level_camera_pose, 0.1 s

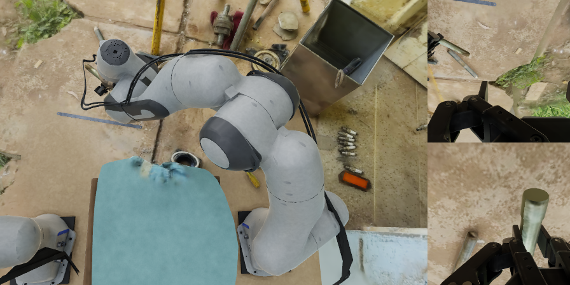R -265 959 472, -27 94 20, -61 0 -79, 24. L -500 641 305, -2 88 48, -100 -1 -2, 88. Camera 1029, 10 96 27, 99 -11 0
R434740368473594520439500421024 L375660326498588548400499498088

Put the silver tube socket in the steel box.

R435737366473594519440499420000
